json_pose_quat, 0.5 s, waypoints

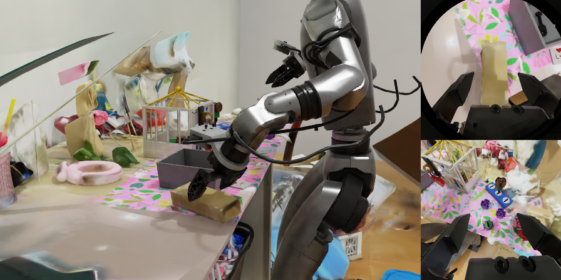R 162 -279 161, 75 29 -60, 35 -94 -2, 82. L 179 342 43, 52 -28 -81, -45 -89 2, 80. Camera -66 1226 368, 26 -94 -24, -96 -26 0
{"right": {"position": [0.162, -0.279, 0.161], "rotation": [0.090, -0.881, -0.152, -0.440], "gripper": 0.082}, "left": {"position": [0.179, 0.342, 0.043], "rotation": [0.080, 0.925, -0.220, 0.298], "gripper": 0.080}}

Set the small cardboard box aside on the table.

{"left": {"position": [0.183, 0.346, 0.029], "rotation": [0.070, 0.930, -0.215, 0.291], "gripper": 0.066}}
